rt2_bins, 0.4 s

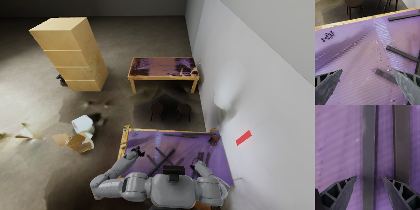R 235 -324 19, 6 -3 -100, -43 -90 0, 42. L 354 287 230, 54 -17 -83, -28 -96 2, 83. Camera -58 67 1539, 63 4 -78, 5 -100 -1

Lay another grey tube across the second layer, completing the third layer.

0 128 127 128 127 128 128 255 128 128 128 128 128 128 0
